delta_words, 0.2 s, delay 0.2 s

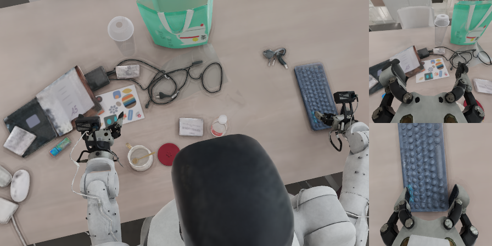R 552 1312 357, -19 75 64, 98 15 11, 101. L -270 1116 297, -9 27 96, 99 -1 10, 120. Camera 1332, 0 97 23, 100 0 0

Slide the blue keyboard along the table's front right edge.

R left 22 down 5 near 16 tipnear 1 cw 6 close 1
